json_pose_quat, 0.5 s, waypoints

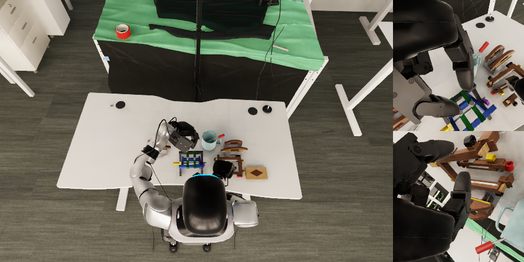R 248 -124 58, 12 -41 -91, 99 -2 14, 29, tips 3 65 131, 1 103 127, -44 44 62. L 301 47 223, -34 -7 -94, -46 88 10, 23, tips 17 -66 129, 16 -93 132, -33 -36 59. Camera -133 37 1129, 50 -3 -87, -1 -100 2
{"right": {"position": [0.248, -0.124, 0.058], "rotation": [0.193, 0.708, 0.673, -0.098], "gripper": 0.029, "thumb": [0.003, 0.065, 0.131], "index": [0.001, 0.103, 0.127], "middle": [-0.044, 0.044, 0.062]}, "left": {"position": [0.301, 0.047, 0.223], "rotation": [0.176, 0.244, -0.954, -0.009], "gripper": 0.023, "thumb": [0.017, -0.066, 0.129], "index": [0.016, -0.093, 0.132], "middle": [-0.033, -0.036, 0.059]}}

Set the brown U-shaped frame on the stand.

{"right": {"position": [0.250, -0.130, 0.047], "rotation": [0.196, 0.707, 0.672, -0.097], "gripper": 0.026, "index": [0.001, 0.104, 0.127]}, "left": {"position": [0.301, 0.046, 0.224], "rotation": [0.176, 0.243, -0.954, -0.008], "gripper": 0.030, "index": [0.016, -0.092, 0.132]}}
